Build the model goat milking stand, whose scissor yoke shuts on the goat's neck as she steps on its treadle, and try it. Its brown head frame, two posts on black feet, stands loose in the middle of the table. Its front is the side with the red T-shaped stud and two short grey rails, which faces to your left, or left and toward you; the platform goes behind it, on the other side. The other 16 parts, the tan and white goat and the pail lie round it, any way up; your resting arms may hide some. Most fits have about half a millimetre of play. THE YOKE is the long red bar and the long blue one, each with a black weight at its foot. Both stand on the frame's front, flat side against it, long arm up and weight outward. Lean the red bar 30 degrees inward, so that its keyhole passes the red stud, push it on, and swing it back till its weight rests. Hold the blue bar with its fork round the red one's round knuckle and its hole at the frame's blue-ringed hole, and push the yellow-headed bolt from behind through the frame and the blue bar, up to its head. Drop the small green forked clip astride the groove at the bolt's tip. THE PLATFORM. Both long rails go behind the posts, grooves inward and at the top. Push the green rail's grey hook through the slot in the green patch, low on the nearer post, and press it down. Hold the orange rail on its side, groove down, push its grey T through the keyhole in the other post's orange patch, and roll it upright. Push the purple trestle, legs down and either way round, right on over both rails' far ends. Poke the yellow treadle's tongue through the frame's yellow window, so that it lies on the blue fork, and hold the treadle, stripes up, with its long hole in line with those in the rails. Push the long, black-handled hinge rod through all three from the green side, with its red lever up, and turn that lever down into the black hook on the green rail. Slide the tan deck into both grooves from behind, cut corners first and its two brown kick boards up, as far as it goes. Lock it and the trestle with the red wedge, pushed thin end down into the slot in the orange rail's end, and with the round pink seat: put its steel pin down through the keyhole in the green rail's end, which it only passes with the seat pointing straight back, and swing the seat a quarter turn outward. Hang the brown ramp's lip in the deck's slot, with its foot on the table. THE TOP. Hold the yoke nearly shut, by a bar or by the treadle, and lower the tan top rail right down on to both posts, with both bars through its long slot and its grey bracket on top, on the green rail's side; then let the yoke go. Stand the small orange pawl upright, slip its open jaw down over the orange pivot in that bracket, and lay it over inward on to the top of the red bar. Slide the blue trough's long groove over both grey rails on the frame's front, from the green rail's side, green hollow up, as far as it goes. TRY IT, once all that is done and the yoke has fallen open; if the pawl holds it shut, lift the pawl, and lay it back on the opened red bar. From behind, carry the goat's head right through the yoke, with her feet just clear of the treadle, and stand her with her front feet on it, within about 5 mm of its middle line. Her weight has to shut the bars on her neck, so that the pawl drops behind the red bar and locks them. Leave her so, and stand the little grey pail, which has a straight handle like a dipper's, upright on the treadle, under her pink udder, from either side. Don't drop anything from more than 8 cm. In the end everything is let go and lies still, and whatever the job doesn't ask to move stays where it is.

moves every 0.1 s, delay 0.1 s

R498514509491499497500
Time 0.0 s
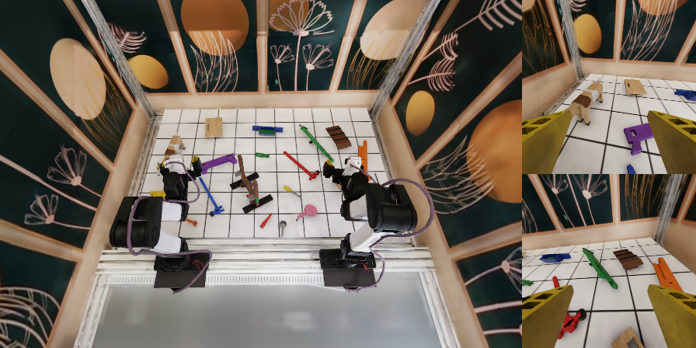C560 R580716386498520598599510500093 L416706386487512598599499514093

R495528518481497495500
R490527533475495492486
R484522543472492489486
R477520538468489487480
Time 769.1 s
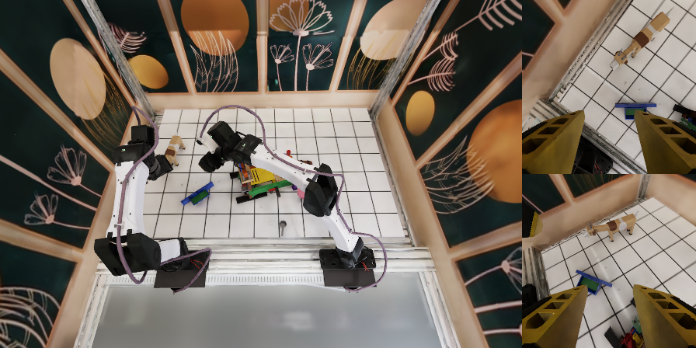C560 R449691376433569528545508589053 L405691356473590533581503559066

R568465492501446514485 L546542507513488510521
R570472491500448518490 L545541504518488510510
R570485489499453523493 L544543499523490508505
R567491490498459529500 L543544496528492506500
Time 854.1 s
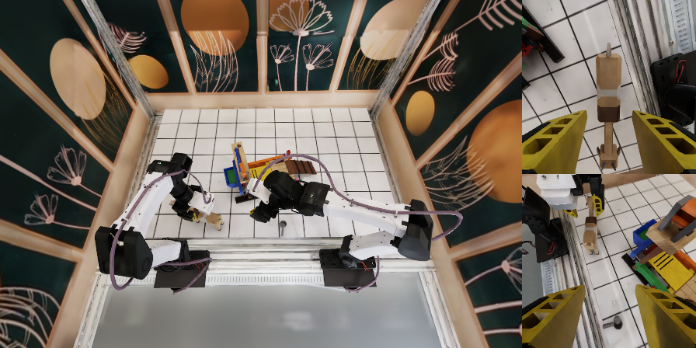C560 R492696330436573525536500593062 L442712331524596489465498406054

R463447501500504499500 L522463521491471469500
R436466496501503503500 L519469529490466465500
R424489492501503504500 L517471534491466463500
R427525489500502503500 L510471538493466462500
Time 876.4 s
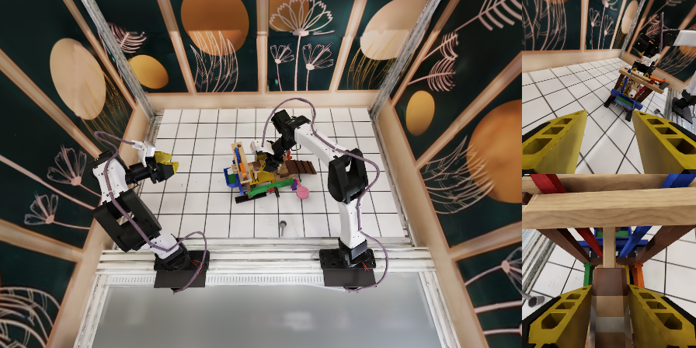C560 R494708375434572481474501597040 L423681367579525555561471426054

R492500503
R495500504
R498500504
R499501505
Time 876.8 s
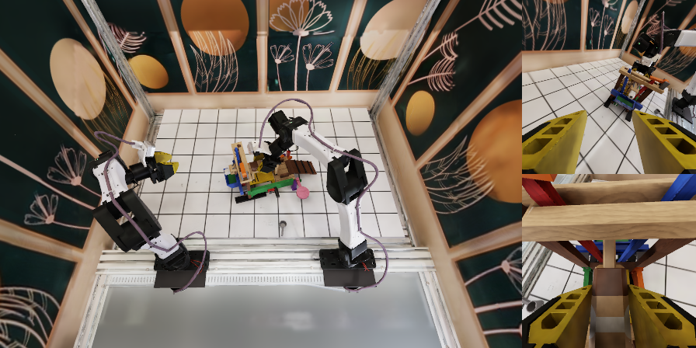C560 R492708375433572482475501597040 L423681367579525555561471426054

R499500505
R499500504
R499500504
R500500502
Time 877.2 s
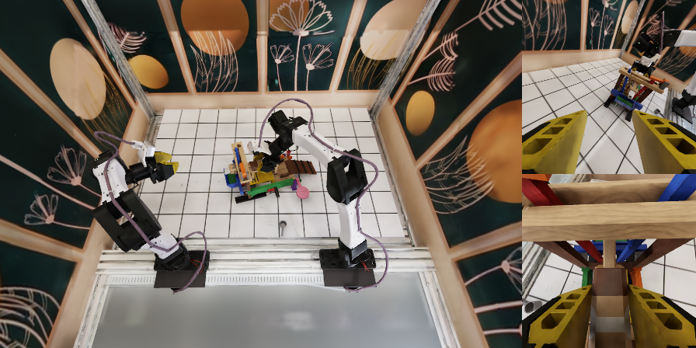C560 R491708375433572483475500597040 L423681367579525555561471426054

hold
hold
hold
R500498500
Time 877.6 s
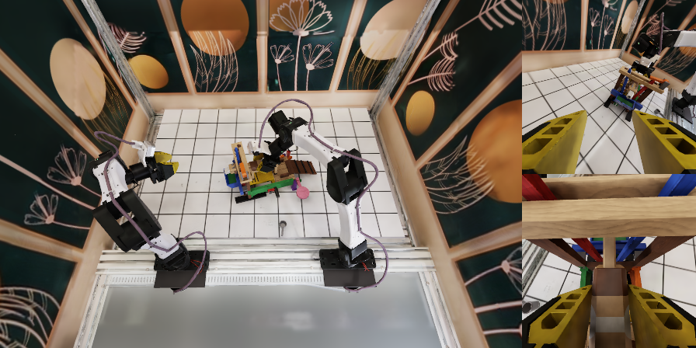C560 R491708376433573484476500597040 L423681367579525555561471426054

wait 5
R500500501501499500490
R500501501
R500503501501499499490
R500504501
R500505501501499498490
R499506500
R499506500
R499505499
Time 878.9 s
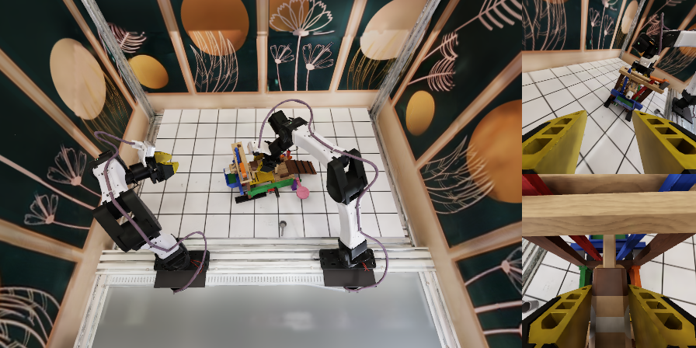C560 R492709376434573484476499597040 L423681367579525555561471426054

R499505499
R499505499
R498505499
R498504499
R499504500
R499504500
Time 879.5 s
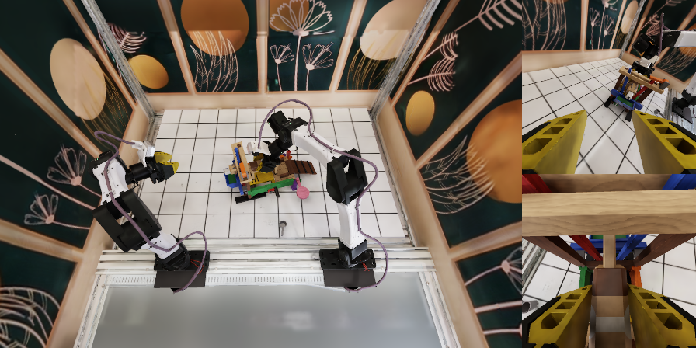C560 R491709376434574484476499597040 L423681367579525555561471426054

R500504500
R500504500
R500503500
R500503500
R500502500
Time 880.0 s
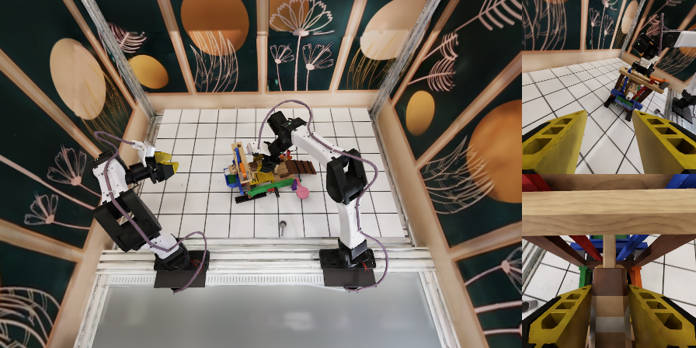C560 R491709376434574484475499597040 L423681367579525555561471426054

R500502500
R500502500
R500502500
hold
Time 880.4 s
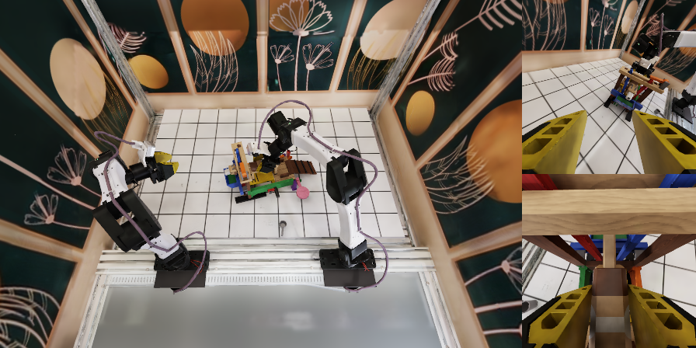C560 R491709376434574484475499597040 L423681367579525555561471426054

hold
hold
hold
hold
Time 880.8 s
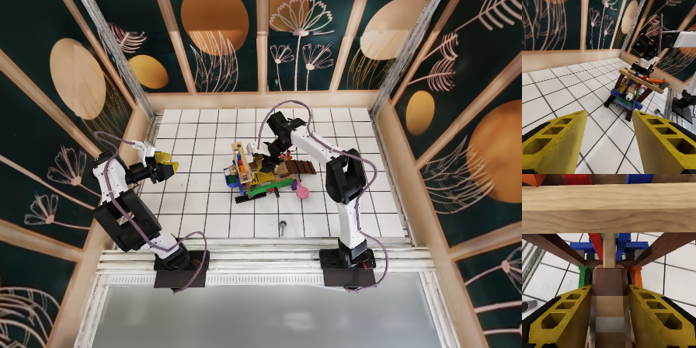C560 R491710376435574484475499597040 L423681367579525555561471426054

hold
hold
R501500499500500500514
R502500498499500499513
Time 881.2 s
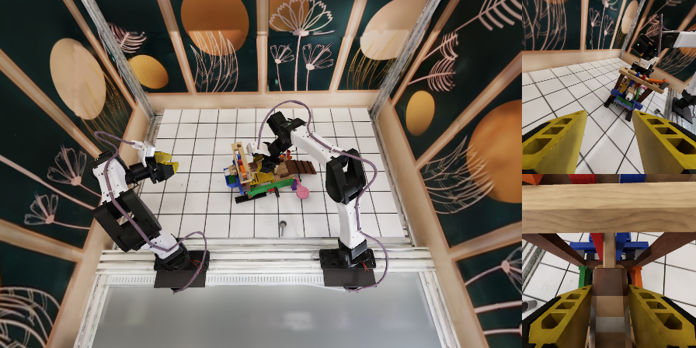C560 R491710376435574484475499597040 L423681367579525555561471426054

R506497497498499499512
R511494494497499498500
R519486495496499498500
R526478495495499498500
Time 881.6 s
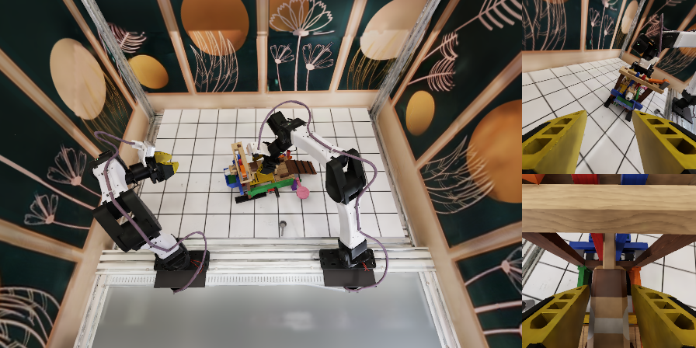C560 R491710376434574484474497596052 L423681367579525555561471426054

R528469503497501499500
R529464510499503500500
R522472505498503500500
R515483497497502499500
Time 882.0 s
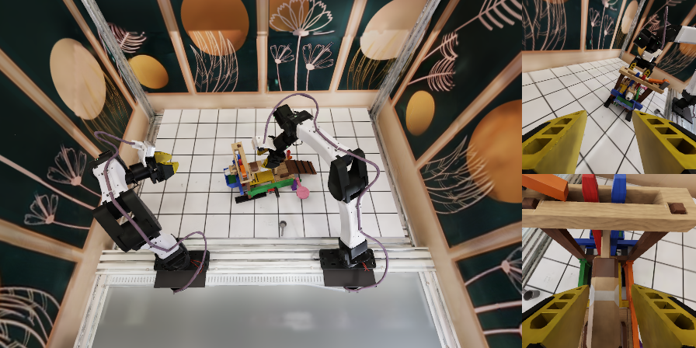C560 R496704379434574485473495596052 L423681367579525555561471426054

R511491491495501498500
R509492491495501498500
R509492492495501499500
R509492493496501499500
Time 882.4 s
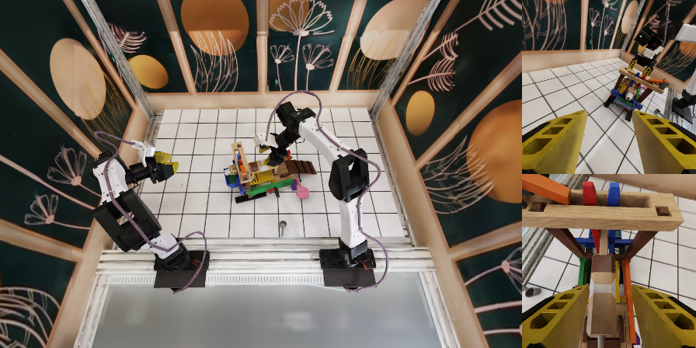C560 R498702380434574486474495596052 L423681367579525555561471426054

R508492494497501499500
R506491496
R504492498
R502492499
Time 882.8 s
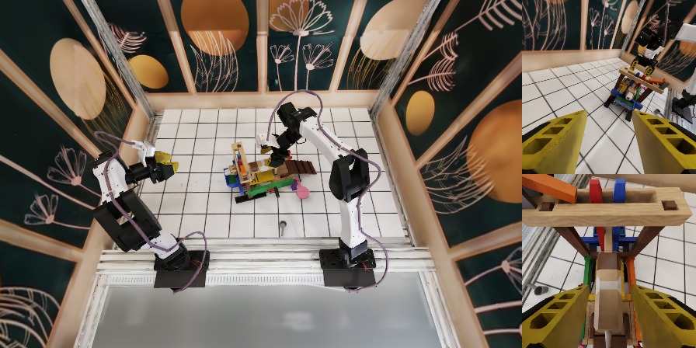C560 R499702378435574483474499597052 L423681367579525555561471426054

R501494499
R500495500
R500495500
R500498500
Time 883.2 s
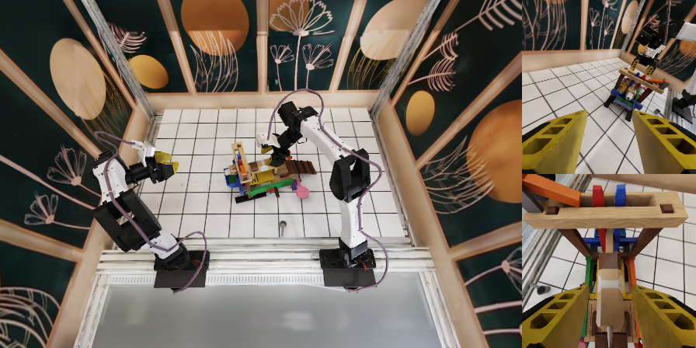C560 R500700378435574484474499597052 L423681367579525555561471426054

hold
hold
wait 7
R512493498496501497500 L503487501495500497500
R524485494492501495500 L505474502489499494500
